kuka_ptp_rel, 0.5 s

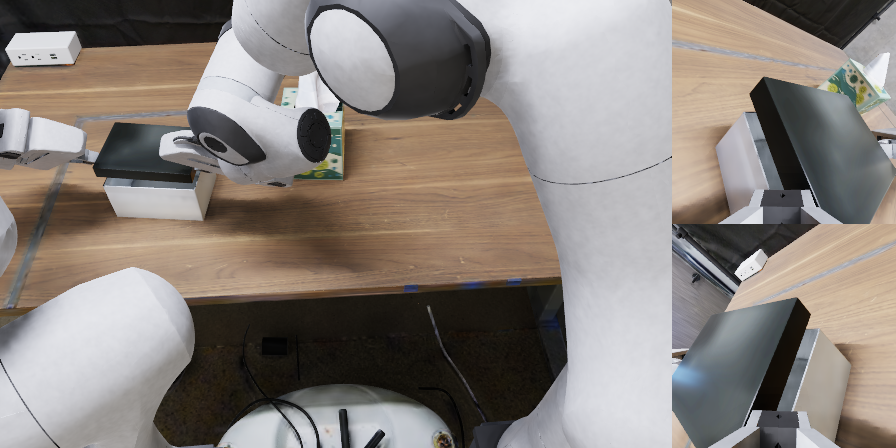R joints 49 34 -5 -109 152 161 -61, 488 200 107, 48 64 -60, 24 -75 -62, 0. L joints 35 28 -6 -121 -59 118 141, 518 393 114, 27 -75 -60, -48 -64 59, 0. Camera -192 30 745, 64 -4 -76, -8 -100 -1

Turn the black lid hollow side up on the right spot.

R: PTP_REL {A1 0.22, A2 0.01, A3 -0.20, A4 -0.10, A5 0.44, A6 -0.19, A7 -0.08}
L: PTP_REL {A1 -0.05, A2 0.08, A3 0.04, A4 -0.03, A5 -0.02, A6 0.12, A7 -0.13}
